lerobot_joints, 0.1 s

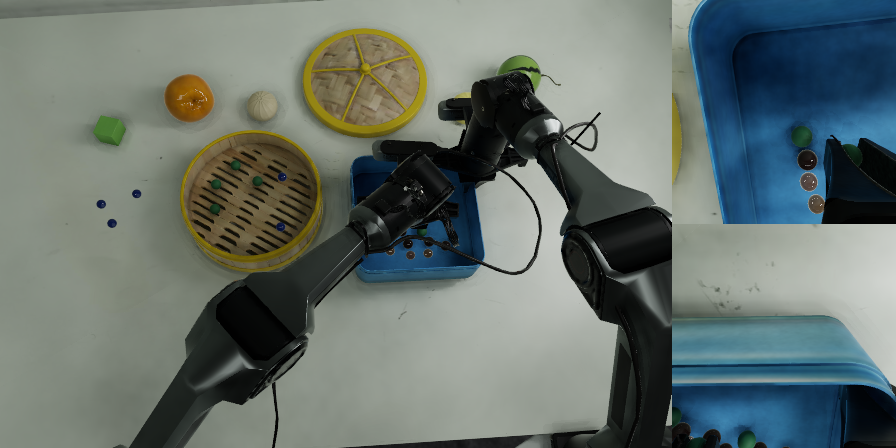R joints 13 131 -101 1 70 14, 423 -196 26, -8 0 -100, -2 -100 1, 3. L joints -49 140 -124 10 69 -44, 371 -83 35, 21 -2 -98, -14 -99 -1, 15. Camera 56 34 855, 35 -1 -94, -7 -100 -1
{"right_j1.pos": 12.8, "right_j2.pos": 131.1, "right_j3.pos": -101.4, "right_j4.pos": 1.0, "right_j5.pos": 69.7, "right_j6.pos": 13.9, "right_grip.pos": 3, "left_j1.pos": -49.1, "left_j2.pos": 140.3, "left_j3.pos": -124.2, "left_j4.pos": 9.8, "left_j5.pos": 68.9, "left_j6.pos": -43.9, "left_grip.pos": 15}

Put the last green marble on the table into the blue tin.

{"right_j1.pos": 12.8, "right_j2.pos": 131.1, "right_j3.pos": -101.4, "right_j4.pos": 1.0, "right_j5.pos": 69.7, "right_j6.pos": 13.9, "right_grip.pos": 0, "left_j1.pos": -49.4, "left_j2.pos": 142.2, "left_j3.pos": -124.9, "left_j4.pos": 9.9, "left_j5.pos": 67.8, "left_j6.pos": -43.9, "left_grip.pos": 9}
